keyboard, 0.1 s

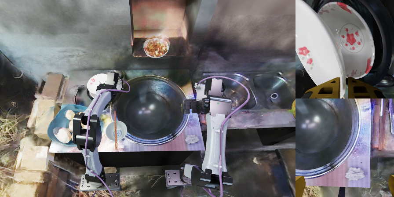R 235 688 372, -4 89 45, 100 2 4, 92. L -260 851 569, -41 76 50, 45 65 -62, 4. Camera 1157, 0 85 52, 100 -1 0

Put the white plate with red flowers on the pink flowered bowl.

L> a1 f4 s1 x4
